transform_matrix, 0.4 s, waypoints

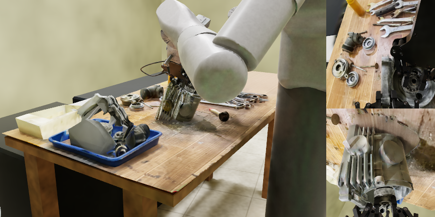R 341 -39 126, 37 57 -73, -93 16 -34, 19. L 384 -3 141, 36 -67 -65, -91 -10 -40, 17. Camera -85 950 373, 45 -84 -30, -88 -47 0
right matrix: 0.078 -0.927 0.368 0.341 -0.805 0.159 0.571 -0.039 -0.588 -0.341 -0.734 0.126; gripper: 0.019
left matrix: -0.204 -0.911 0.357 0.384 -0.738 -0.096 -0.667 -0.003 0.643 -0.400 -0.653 0.141; gripper: 0.017

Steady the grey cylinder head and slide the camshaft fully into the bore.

right matrix: 0.077 -0.928 0.366 0.341 -0.807 0.157 0.569 -0.039 -0.585 -0.339 -0.737 0.122; gripper: 0.000
left matrix: -0.203 -0.911 0.359 0.384 -0.739 -0.098 -0.667 -0.003 0.643 -0.401 -0.653 0.141; gripper: 0.000
